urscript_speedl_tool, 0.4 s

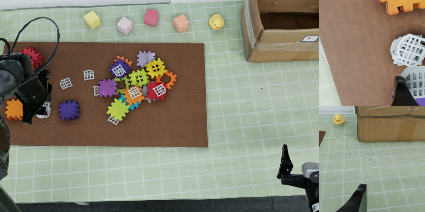R 333 791 180, 6 39 92, 100 -5 -4, 100. L -307 907 331, 0 100 -2, 19 2 98, 32. Camera 971, 0 94 34, 100 0 0

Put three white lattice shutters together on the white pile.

speedl(in_tool([0.000, 0.000, 0.000, 0.00, 0.00, 0.00]), a=5) # right
rq_move(0) # right
speedl(in_tool([0.014, -0.003, 0.046, 0.00, 0.00, -0.07]), a=5) # left
rq_move(202) # left
